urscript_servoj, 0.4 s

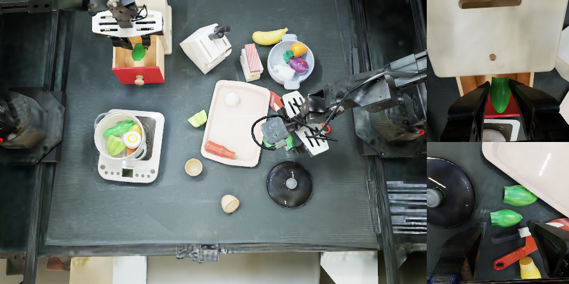R joints 5 -8 54 10 30 -24, -43 -204 34, -11 21 -97, 93 37 -2, 61. L joints 28 5 24 8 59 -68, 180 169 99, 12 0 -99, 2 -100 0, 29. Camera -230 -19 806, 22 1 -97, -2 -100 -1
servoj([0.0827, -0.1330, 0.9475, 0.1759, 0.5150, -0.4177]) # right
rq_move(4) # right
servoj([0.4830, 0.0797, 0.4155, 0.1360, 1.0265, -1.1821]) # left
rq_move(135) # left

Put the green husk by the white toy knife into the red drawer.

servoj([0.0665, -0.0890, 0.9576, 0.2063, 0.4717, -0.4742]) # right
rq_move(0) # right
servoj([0.4887, 0.1658, 0.4763, 0.1490, 0.8884, -1.2053]) # left
rq_move(149) # left
